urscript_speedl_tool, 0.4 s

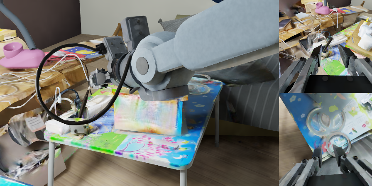R 267 370 1213, -28 93 -24, -66 0 76, 28. L -94 275 732, -46 41 79, 86 0 51, 38. Camera 457, 0 38 92, 100 -1 0

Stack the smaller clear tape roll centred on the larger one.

speedl(in_tool([-0.025, -0.001, 0.055, 0.01, -0.01, 0.00]), a=5) # right
rq_move(184) # right
speedl(in_tool([0.000, 0.000, 0.000, 0.00, 0.00, 0.00]), a=5) # left
rq_move(159) # left
